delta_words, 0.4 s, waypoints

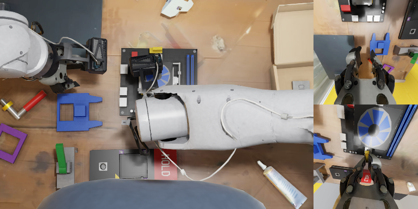R 1 979 152, -6 97 23, 99 3 17, 7. L -184 918 211, 29 96 1, 1 0 -100, 24. Camera 1036, 0 99 16, 100 0 0

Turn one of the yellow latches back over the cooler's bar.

R right 5 down 2 cw 10 tipright 2 open 17 L right 0 tipaway 0 open 2
